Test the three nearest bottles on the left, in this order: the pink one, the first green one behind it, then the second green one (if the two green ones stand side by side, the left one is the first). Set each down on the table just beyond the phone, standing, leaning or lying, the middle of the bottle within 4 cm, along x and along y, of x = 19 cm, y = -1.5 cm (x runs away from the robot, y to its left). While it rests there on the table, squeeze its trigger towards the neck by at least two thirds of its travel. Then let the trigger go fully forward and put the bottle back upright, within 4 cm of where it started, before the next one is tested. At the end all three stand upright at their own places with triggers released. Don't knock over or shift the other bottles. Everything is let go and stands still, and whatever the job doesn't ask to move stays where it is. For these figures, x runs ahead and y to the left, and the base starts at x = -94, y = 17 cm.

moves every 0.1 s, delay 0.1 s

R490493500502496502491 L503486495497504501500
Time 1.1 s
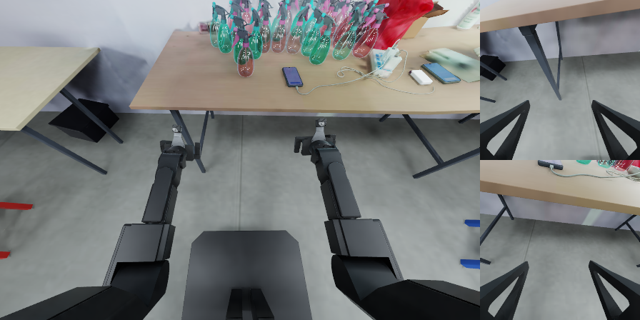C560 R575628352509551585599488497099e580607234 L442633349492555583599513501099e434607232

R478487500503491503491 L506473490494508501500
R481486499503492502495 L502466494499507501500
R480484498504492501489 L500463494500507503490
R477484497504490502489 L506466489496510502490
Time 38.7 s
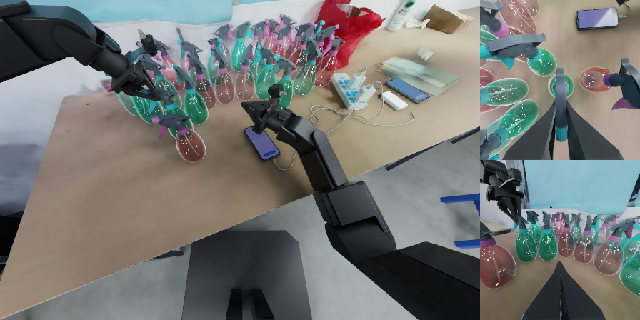C560 R497579348418497557557499582000e575600257 L437571343539590516536501407012e377513273

L499501500500500500489
L499501499500500500489
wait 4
L495491497
L491481495
L490466494500498500490
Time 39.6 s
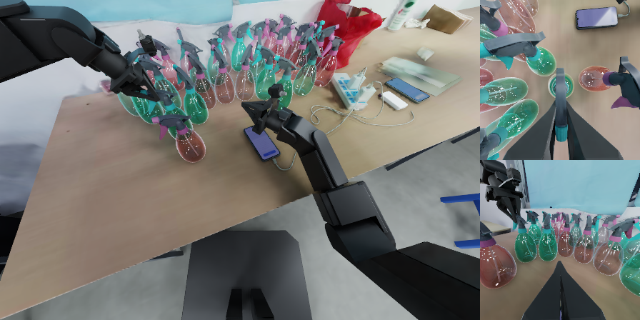C560 R497579348418497557557499582000e575600257 L436571342539591515536500407012e377512272

L493455497502497499490
L498450499504498499490
L505453498503497499490
L510453499503496499490
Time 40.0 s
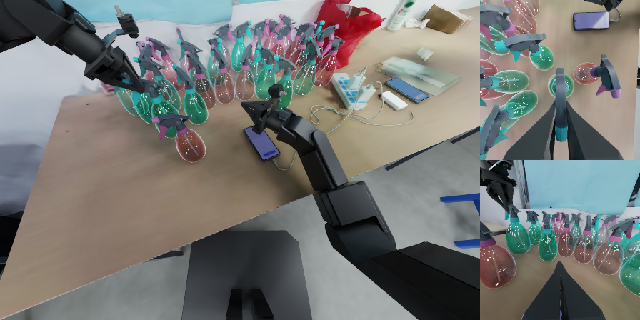C560 R497579348418497557557499582000e575600257 L432560338538591515540498408012e374508267

L513450498504496499490
L510462499504498499490
L516464499504497498490
L521462500503493498490
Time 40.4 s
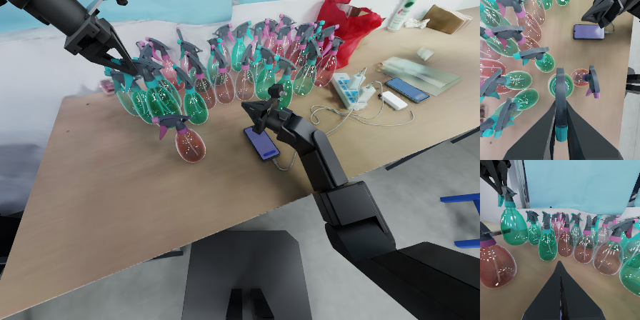C560 R497579348418497557557499582000e575600257 L435548337536592518548498412012e374503266

L528454500504494499490
L525462500504498499490
L531470501504498499490
L535473502502493499490e514476513
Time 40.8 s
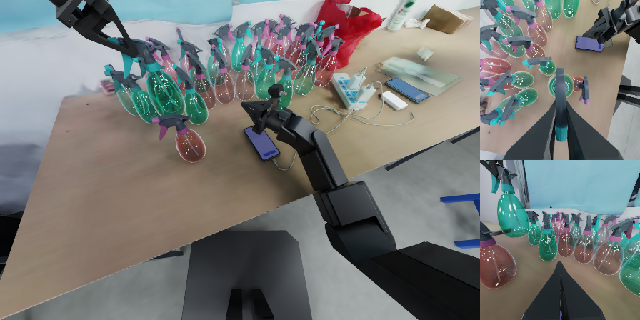C560 R497579348418497557557499582000e575600257 L441539338534591523557499418012e376500267

L543468502503493500490e519471517
L532475500504498501490
L532487501502497500490
L533492506501491500490
